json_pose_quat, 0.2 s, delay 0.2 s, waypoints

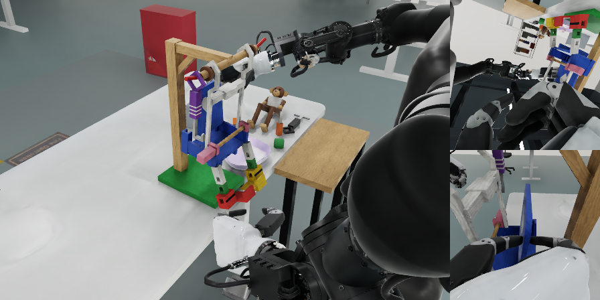R 506 -26 247, -3 93 -35, 100 4 1, 7, tips -4 116 200, -6 147 204, -16 119 142, -33 122 143, -50 129 144. L 242 251 209, 28 -96 -5, 91 28 -30, 29, tips 40 106 199, 44 159 203, 41 120 137, 59 124 134, 77 131 132. Camera -9 727 686, 46 -70 -55, -83 -55 1
{"right": {"position": [0.506, -0.026, 0.247], "rotation": [0.406, -0.568, -0.595, -0.397], "gripper": 0.007, "thumb": [-0.004, 0.116, 0.200], "index": [-0.006, 0.147, 0.204], "middle": [-0.016, 0.119, 0.142], "ring": [-0.033, 0.122, 0.143], "little": [-0.050, 0.129, 0.144]}, "left": {"position": [0.242, 0.251, 0.209], "rotation": [0.483, 0.343, 0.638, -0.492], "gripper": 0.029, "thumb": [0.040, 0.106, 0.199], "index": [0.044, 0.159, 0.203], "middle": [0.041, 0.120, 0.137], "ring": [0.059, 0.124, 0.134], "little": [0.077, 0.131, 0.132]}}

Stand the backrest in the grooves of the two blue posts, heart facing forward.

{"right": {"position": [0.507, -0.025, 0.229], "rotation": [0.407, -0.569, -0.595, -0.396], "gripper": 0.000}, "left": {"rotation": [0.484, 0.342, 0.638, -0.491], "gripper": 0.036, "thumb": [0.040, 0.107, 0.199]}}
